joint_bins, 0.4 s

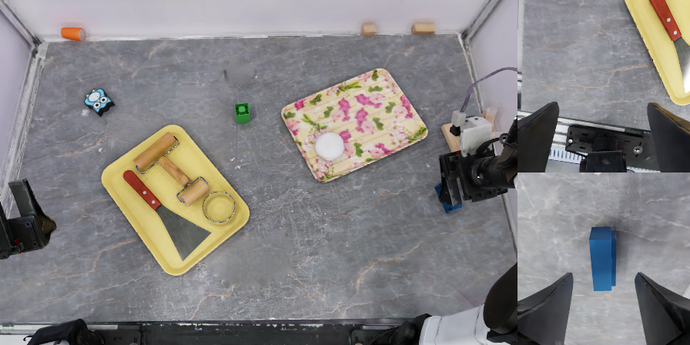R joints -28 100 66 -43 -13 -40, 304 -445 53, 31 9 -95, 25 -97 -1, 60. L joints 13 54 71 -72 2 2, 191 344 242, 56 9 -82, 18 -98 1, 84. Camera 64 -39 817, 35 2 -94, 0 -100 -2

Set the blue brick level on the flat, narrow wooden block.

128 131 123 136 128 128 181 128 128 128 128 128 128 255
